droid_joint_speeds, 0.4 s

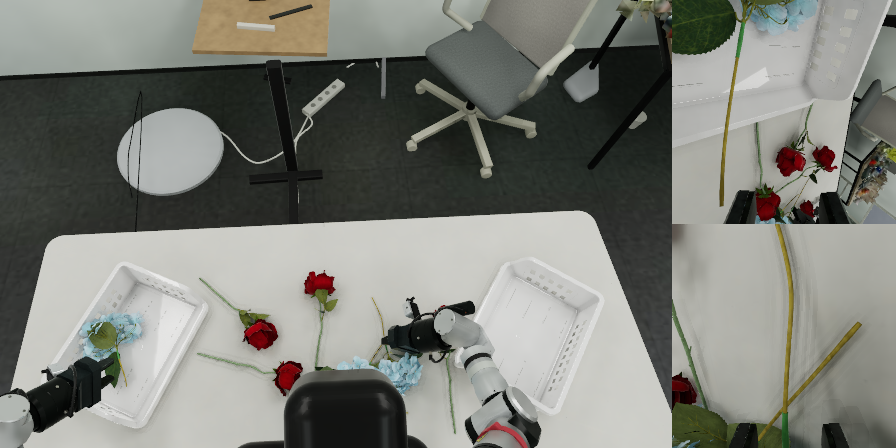R joints -40 -37 26 -54 -89 59 -96, 366 -182 47, 8 62 -78, -8 -78 -62, 35. L joints 5 62 23 -66 116 68 69, 288 528 223, 57 -43 -70, 72 -14 68, 36. Camera 44 -10 1417, 46 -2 -89, -4 -100 0

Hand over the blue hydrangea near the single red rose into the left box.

[-0.07, 0.12, 0.02, 0.20, 0.01, -0.05, -0.09, 0.60, 0.00, 0.00, 0.00, 0.00, 0.00, 0.00, 0.00, 0.59]
